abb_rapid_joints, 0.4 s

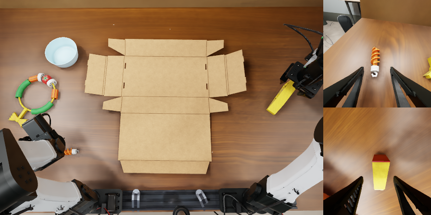R joints -26 119 88 -55 1 13, 368 -427 65, 6 -4 -100, -64 -77 -1, 65. L joints 35 99 17 24 -53 -54, 134 497 28, -17 84 -52, 98 21 3, 57. Camera 65 30 788, 30 0 -95, -1 -100 0
T_ROB_R: MoveAbsJ [-26.2,118.7,88.1,-54.5,1.2,13.0], vmax, fine, tool0;
T_ROB_R: g_MoveTo 64.7;
T_ROB_L: MoveAbsJ [34.9,98.5,16.7,23.7,-52.9,-53.6], vmax, fine, tool0;
T_ROB_L: g_MoveTo 57.1;

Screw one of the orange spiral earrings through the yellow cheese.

T_ROB_R: MoveAbsJ [-26.8,122.7,86.3,-52.6,0.9,13.0], vmax, fine, tool0;
T_ROB_R: g_MoveTo 64.8;
T_ROB_L: MoveAbsJ [37.3,103.0,16.8,28.4,-50.7,-49.9], vmax, fine, tool0;
T_ROB_L: g_MoveTo 56.3;
